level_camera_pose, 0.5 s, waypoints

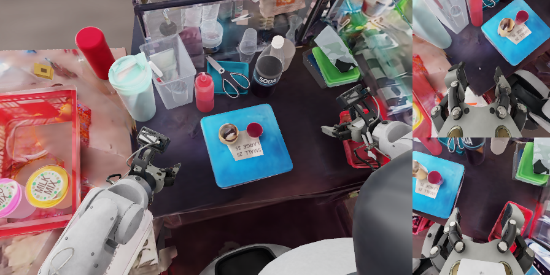R 375 771 351, -36 72 59, 85 0 52, 96. L -106 748 220, 29 71 64, 91 0 -41, 59. Camera 954, 0 93 36, 100 0 0
R594693338464572559585500552096 L473687305529571564591500459059

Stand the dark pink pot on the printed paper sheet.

R597692337464571561586500552097 L473687305529571564591500459060
